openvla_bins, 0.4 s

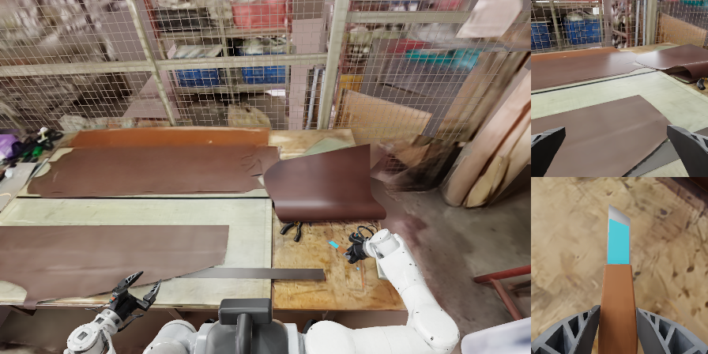R 370 344 1171, -34 36 87, 68 -54 49, 28. L -432 380 968, 39 -47 79, 92 29 -28, 80. Camera 1154, -3 -69 -73

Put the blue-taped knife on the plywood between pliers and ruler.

61 117 144 125 67 62 53 128 128 128 128 128 128 255
